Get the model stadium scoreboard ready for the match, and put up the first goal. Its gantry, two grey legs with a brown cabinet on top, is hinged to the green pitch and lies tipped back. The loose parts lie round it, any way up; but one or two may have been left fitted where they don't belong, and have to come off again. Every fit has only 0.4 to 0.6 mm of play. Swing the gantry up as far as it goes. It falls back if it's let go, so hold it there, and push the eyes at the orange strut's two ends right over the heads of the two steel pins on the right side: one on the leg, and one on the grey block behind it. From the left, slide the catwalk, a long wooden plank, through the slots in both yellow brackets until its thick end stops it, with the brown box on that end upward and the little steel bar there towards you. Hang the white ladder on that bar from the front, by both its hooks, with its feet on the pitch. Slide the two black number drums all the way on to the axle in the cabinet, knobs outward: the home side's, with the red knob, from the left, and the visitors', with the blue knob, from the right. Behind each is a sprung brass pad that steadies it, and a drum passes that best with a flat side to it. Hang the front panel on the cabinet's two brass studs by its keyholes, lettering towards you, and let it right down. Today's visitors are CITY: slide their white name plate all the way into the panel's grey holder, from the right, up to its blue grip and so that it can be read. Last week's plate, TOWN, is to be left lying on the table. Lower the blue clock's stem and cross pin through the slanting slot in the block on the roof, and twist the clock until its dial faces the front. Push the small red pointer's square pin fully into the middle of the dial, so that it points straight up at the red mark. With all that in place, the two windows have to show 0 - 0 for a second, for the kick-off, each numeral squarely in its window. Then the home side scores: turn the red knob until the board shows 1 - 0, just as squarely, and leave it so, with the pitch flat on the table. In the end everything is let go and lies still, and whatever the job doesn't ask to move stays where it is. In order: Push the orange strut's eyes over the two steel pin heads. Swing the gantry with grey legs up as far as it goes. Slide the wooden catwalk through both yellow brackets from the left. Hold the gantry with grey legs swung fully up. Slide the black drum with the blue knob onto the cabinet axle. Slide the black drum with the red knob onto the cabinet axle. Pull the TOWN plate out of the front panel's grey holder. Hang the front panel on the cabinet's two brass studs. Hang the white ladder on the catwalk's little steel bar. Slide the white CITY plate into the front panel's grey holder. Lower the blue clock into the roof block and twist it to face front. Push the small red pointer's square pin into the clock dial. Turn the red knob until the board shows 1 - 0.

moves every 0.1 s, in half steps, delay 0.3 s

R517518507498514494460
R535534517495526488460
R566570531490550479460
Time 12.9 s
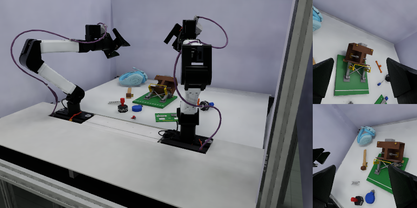C521 R526540566486501599581558511095 L458549610556504582566438457096

R587592541488568471488
R604608548487582465492
R614604549491590463500
R611606547489588463500
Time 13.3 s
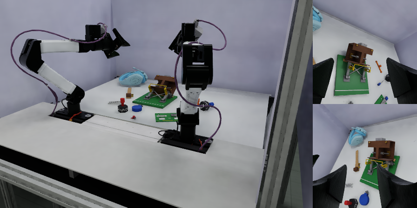C521 R530548568498507600584555498050 L458549610556504582566438457096

R603608542489584465500
R591618537483578465500
R581626537479572464500
R563624545478556468500
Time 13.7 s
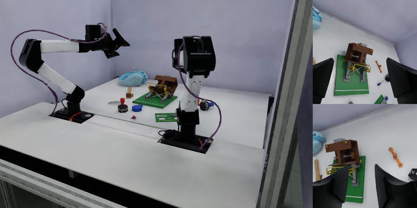C521 R541573577535520591584536460046 L458549610556504582566438457096

R544610558484542473500
R541562563498528480500
R545528564509520487500
R549508546511516491500
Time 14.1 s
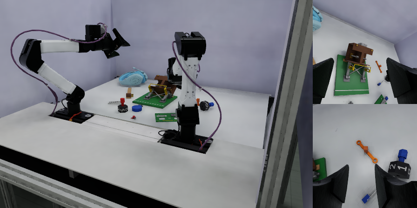C521 R550603582563530571573508432046 L458549610556504582566438457096

R551504534511516493500
R538494525508512495500
R520484522508508497500
R511474519510506497500
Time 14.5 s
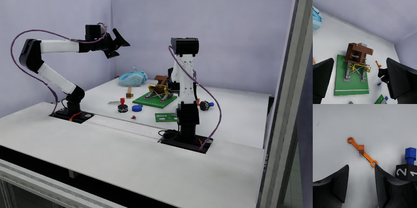C521 R555615589571530564567500426046 L458549610556504582566438457096

R509472519510504497500
R509474517510506497500
R509474517508504497500
R509478515508504497500
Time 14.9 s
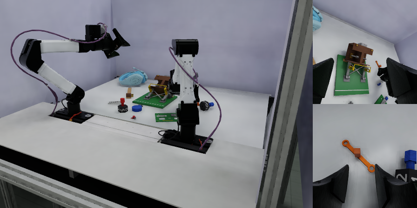C521 R558617589572530563566499425046 L458549610556504582566438457096

R507486509504504498500
R506496500
R502502498
R500504498
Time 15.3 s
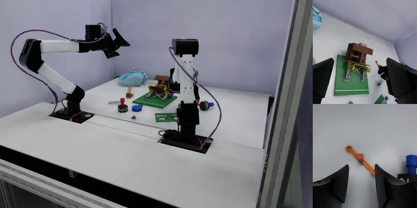C521 R558614592573527563565502424046 L458549610556504582566438457096

R500506498
R498506498
R498506498
R500506498
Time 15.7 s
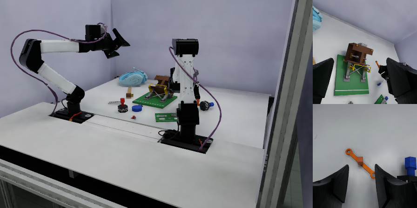C521 R559613592574525562564502423046 L458549610556504582566438457096

R500506498
R498504498
R498504500
hold
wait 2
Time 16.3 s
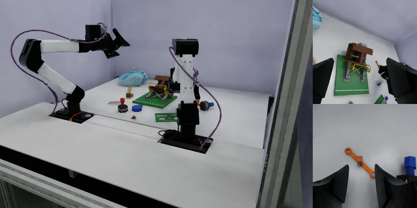C521 R559614592574526562564501423046 L458549610556504582566438457096

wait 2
R503508510
R507518517504498502500
R512526523
R516526525506496502500
R514514527510496503500
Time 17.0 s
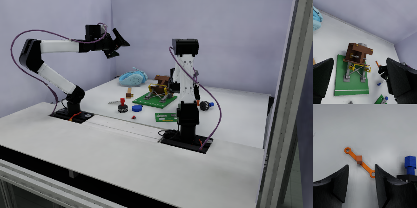C521 R559615592574527561564501423046 L458549610556504582566438457096

R510504529510496503500
R506498527510496501500
R504496524510496501500
R505498518508494501500
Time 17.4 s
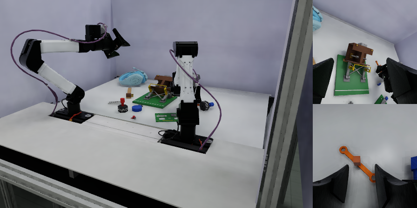C521 R562621594575529560563500422046 L458549610556504582566438457096

R505498516506494500500
R503496512504496498500
R501496512
R497496508
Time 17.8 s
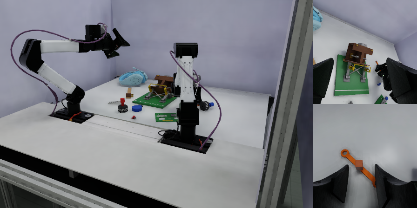C521 R563622596574528561563502422046 L458549610556504582566438457096

R498496506
R498498504
R498496504
R498496504
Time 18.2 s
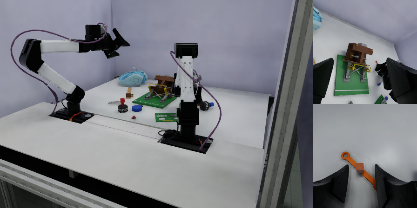C521 R564622597574527561563503422046 L458549610556504582566438457096

R498496504
hold
hold
hold
hold
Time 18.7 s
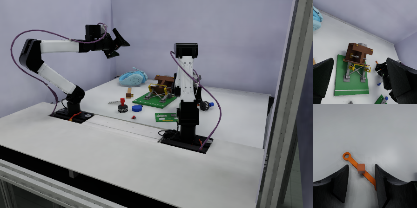C521 R563622597574526562564503423046 L458549610556504582566438457096

hold
hold
R500502498500500502460
R500502498500500502460
R500502498500500502465
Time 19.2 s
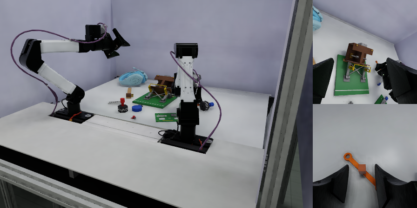C521 R563621598574526563564503423046 L458549610556504582566438457096

R500508494496500502488
R500508494496500502488
R500508494496500502488
R497498490494500502490 L514520501495500512460
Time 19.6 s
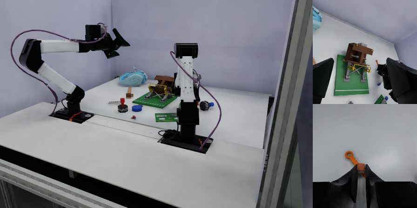C521 R563621598573525563564504424013 L458549610556504582566438457096

R491488485490498503490 L526538502490500521460
R472472476483496513490 L558576501480504545460
R453456466480494521490 L580600502473508562486
R431452458483494543490 L590616499468510578490
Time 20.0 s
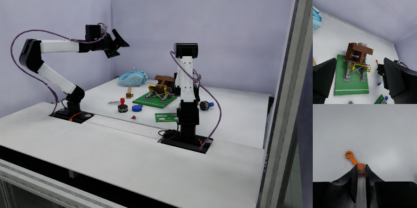C521 R563621598573526563564504424012 L459551610557505582567439458072

R413458457485494561490 L587628497465510586500
R417466463488500577490 L581628492465512589500
R426468470491508586490 L575616490467512588500
R434474475491518590490 L579600492469514582500
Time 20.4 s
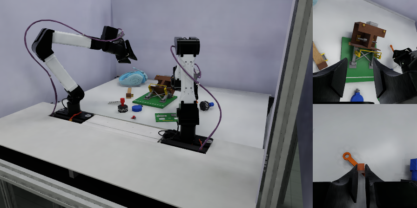C521 R558615593568539562566504425012 L474568610557536574580455461045

R442478477489526591490 L579594494472514578500
R451484480487534589490 L594570505479512559500
R453486482485538587490 L609550517489512541500
R457494485481542585490 L582536527496506526500
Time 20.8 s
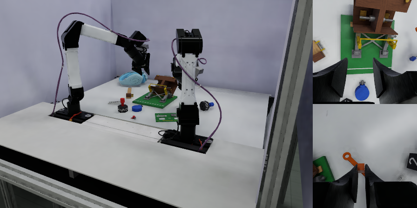C521 R549609590550564558558525423012 L492588609541569559589483459045

R457504487477544582490 L554530532501504516500
R461514487472548580490 L512530527501500514500
R461516487470552578490 L494526526501498512500
R463512489468554574490 L493512517501498508500
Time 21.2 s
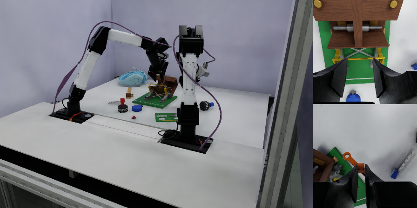C521 R546605590529583547530539413011 L511599612530580551589496454045

R466508493468556570490 L491502517504498504500
R470508498467556566490 L491492517
R476510500467556562490 L493490515
R482514503468550552490 L493490515
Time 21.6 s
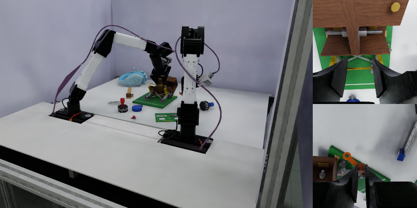C521 R544608589506595530495531405011 L513604613527582550588499453045

R486516503470544544490 L493490515
R490512503478532530490 L493490515
R494508504484522523490 L495490512
R494500502491514513490 L497490508
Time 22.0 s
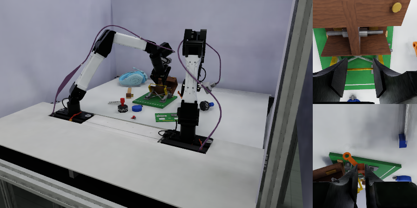C521 R543612590486598517464511407011 L513604614527583550588500453045

R496494504495508508490 L500490502
R496492504498506506490 L502492500
R496492504 L500494498
R496494504 L500496498
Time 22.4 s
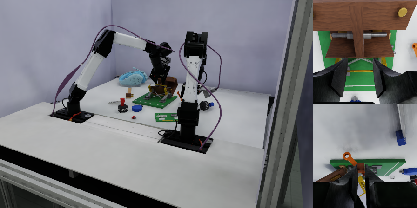C521 R543615590478597511454500411011 L512604615526582551589501454045

R498494504 L500498496
R498494504
R500498502
hold
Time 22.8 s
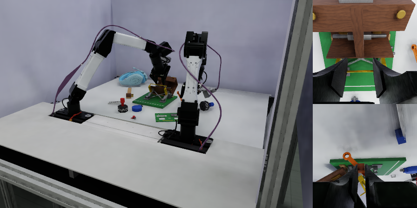C521 R543614590477597511453499412012 L512603616526582552589501454045

hold
hold
hold
hold
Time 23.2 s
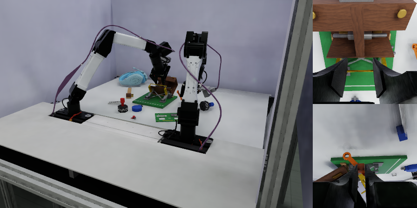C521 R543614591476596511452499412012 L512603616525582552589501454045

hold
L503504508
L509508517500498498500
L512518521
L512530525
L508546525
L508554527
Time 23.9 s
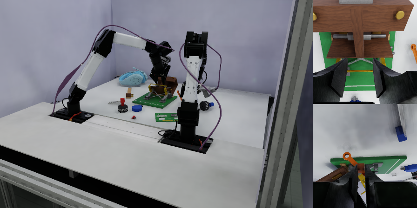C521 R543614590476596511452498412012 L513602616526581552589500454045

L508542521
L511530515
L509522511
L509520511
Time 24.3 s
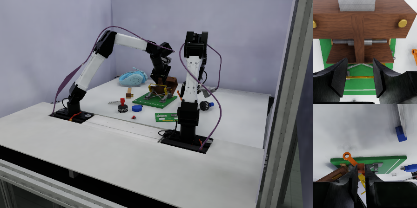C521 R543614590476596511452498412012 L513605618525581552589501455045

L509520509
L507520509
L507520509
L504514506
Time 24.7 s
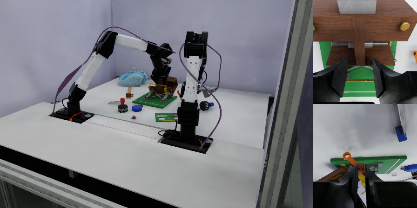C521 R543614590476596511452498412012 L513606619525581552589501455045

L504506502
L504498498
L502496496
L502496496
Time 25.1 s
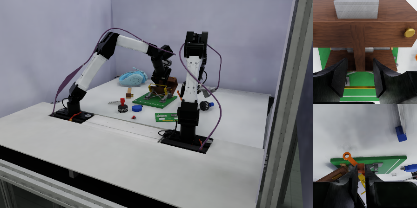C521 R543614590476596511452498412012 L514609620525581552589502455045

L500498496
hold
hold
hold
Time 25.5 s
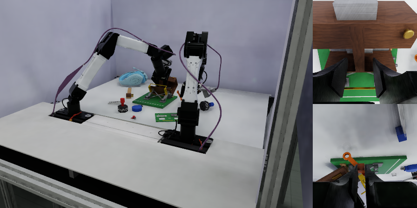C521 R543614590476596511452498412012 L514609620526581552589501455045

hold
L500498498500500500460
L500498498500500500460
L498498498500500500468
L498498498502500500485
L498498498502500500485
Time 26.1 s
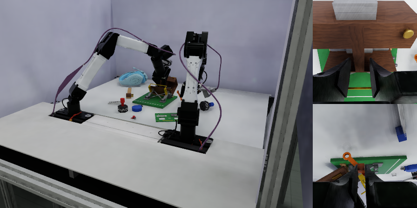C521 R543614590476596511452498412012 L514609620526582552589500455024

L498498498502500500485
L496492500
L496488502
L496482496506500498490
L499476490510500497490
L495468486519500491490
L493462483529500486490
L491456481535500483490
L490456479538500481490
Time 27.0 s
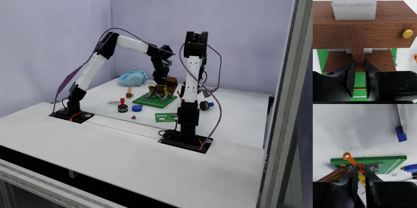C521 R543614590476596511452498412012 L514608620527581553589500455016

L490458479538498481490
L490460477538498481490
L490464479535498483490
L490466479536498481490
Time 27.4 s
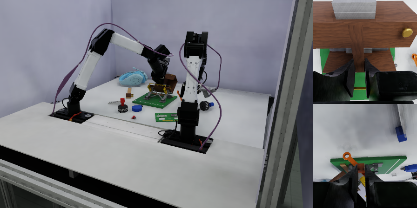C521 R543614590476596511452498412012 L513605618533569564589500455016

L490468477538498481490
L490470477538498481490
L490474477538498481490
L490476477538498481490
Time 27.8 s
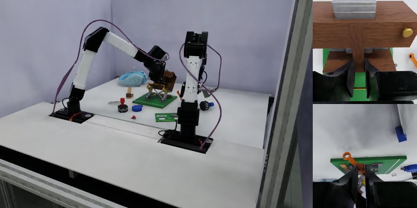C521 R543614590476596511452498412012 L512601615538554575589500455016

L488478475540498481490
L488480473540498479490
L486482473540498479490
L486484471540498481490
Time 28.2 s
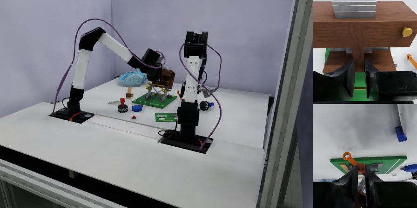C521 R543614590476596511452498412012 L510598611542537583589500455016

L486486473535498483490
L488490475531498484490
L493492483523498490490
L497496490515498493490
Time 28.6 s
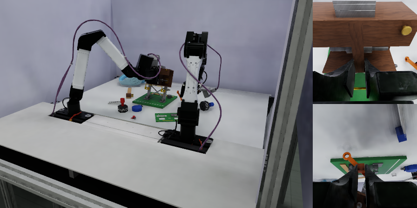C521 R543614590476596511452498412012 L508595607545517588589499454016

L500496496508500497490
L500498496506500498490
hold
hold
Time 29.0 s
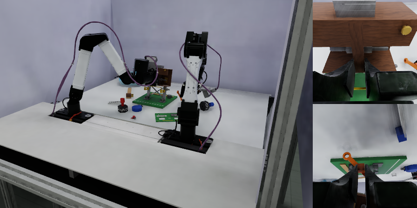C521 R543614590476596511452498412012 L506594605545507589589499455016

hold
hold
hold
hold
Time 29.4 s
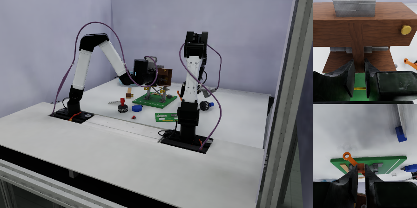C521 R543614590476596511452498412012 L506594605545505589589499455016

hold
hold
R500498500500500500506 L499498492500500500506
L495498486
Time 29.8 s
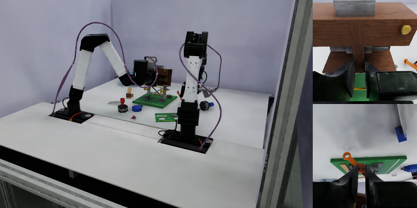C521 R543614590476596511452498412012 L506594604545504589589500455016

L492498479498500502500
L488498475
L486498473
L486500471496502504500
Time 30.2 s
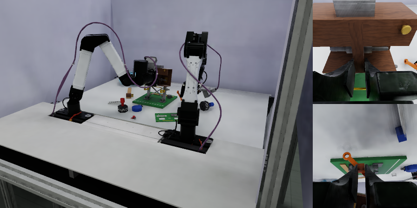C521 R543614590476596511452498412012 L506594604545504589589500455016

R483498507500498498500 L488500475494504504500
R469496514 L490500479494504504500
R454494522 L491502481494504504500
R443492532 L491502481494504504500
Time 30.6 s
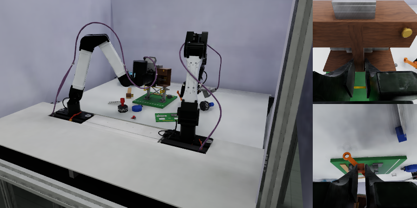C521 R543614590476597511452498412012 L505594602544503590590500456016

R445490536 L491502481494504504500
R453490534498502498500 L491502481494504504500
R472494524 L491502481494504504500
R485496515 L491502481494504504500
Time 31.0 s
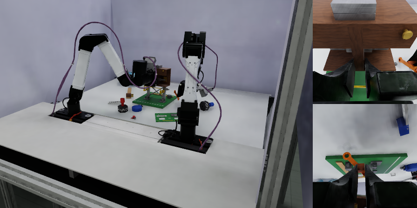C521 R538613592477597511454499411012 L505594601544504590590500456016

R492500505 L491502481494504504500
R496500504 L491504481496504504500
R494500504 L491504483496504504500
R494500506 L491502483496504502500
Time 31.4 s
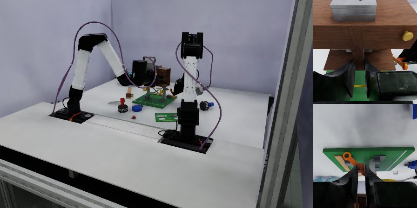C521 R533613595477597511454499411012 L504594601544504590590500456016

R494500506 L493502485496504504500
R494498504 L493502485496504504500
R496498502 L493502487496504504500
L495504488496502502500
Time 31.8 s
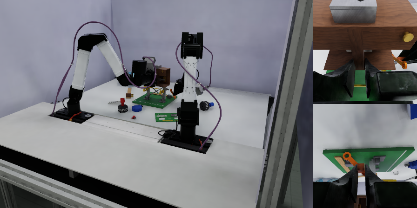C521 R534613596477597510453498412012 L504594600544504590590500456016

L496502494
L500502498
hold
hold
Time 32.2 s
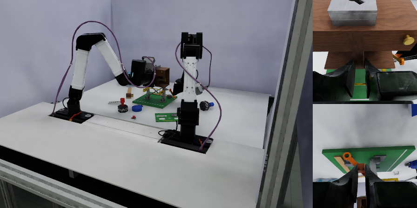C521 R533613596477597510452498412012 L503594599545506589589500455016

hold
hold
L500502500
L500502498
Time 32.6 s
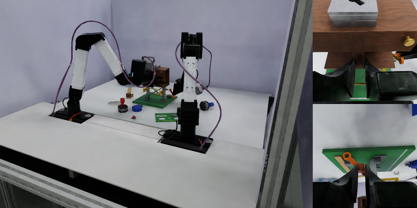C521 R533613596477597510452498412012 L503594598545506589589499455016

L498502498
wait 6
R498500504504500502490
R493498509506502504490
R491500509506502504490
R489502507504502504490
R488502505
R486502503
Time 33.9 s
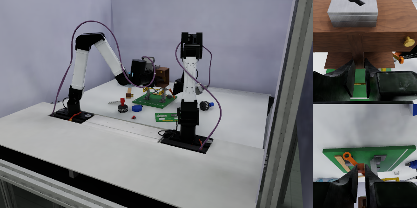C521 R533613596478597510452498412012 L503594598545506589589499455016

R486502503
R490502501
R492502501
R492502501
